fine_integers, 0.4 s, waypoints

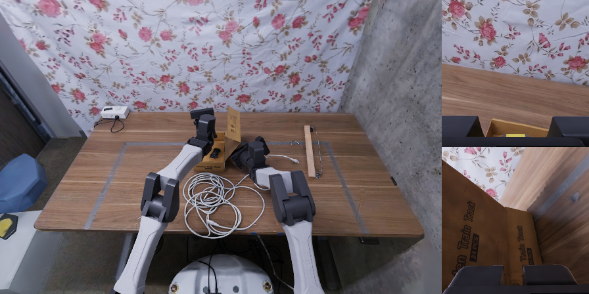R 608 -22 61, 81 49 -31, -7 -45 -89, 0. L 693 73 132, 95 12 -28, 15 -99 9, 21. Camera -100 -29 837, 70 3 -71, 3 -100 -2
60791,-2152,6083,-18879,6647,-9204,16,69276,7316,13151,-24805,-2649,-18759,2141

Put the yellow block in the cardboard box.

60794,-2151,6097,-18866,6641,-9213,138,68598,7857,7072,-25300,-2583,-17061,0
